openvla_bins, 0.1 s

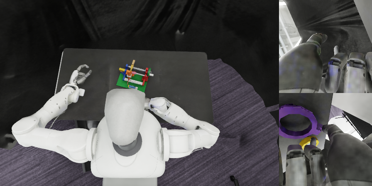R -34 142 1208, -41 59 69, 68 71 -21, 32, tips -40 -79 197, -37 -118 196, -17 -77 100, 3 -78 93, 23 -84 83. L -343 -160 1150, 82 -46 34, -57 -62 54, 34, tips -46 73 199, -44 116 199, -20 75 101, 1 77 96, 18 80 85. Camera 1240, 1 -30 -95

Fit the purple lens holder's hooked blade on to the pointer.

128 129 129 128 128 128 85 128 128 128 128 128 128 128 128 128 128 128 128 128 128 128 128 128 128 128 128 128 96 128 128 128 128 128 128 128 128 128 128 128 128 128 128 128
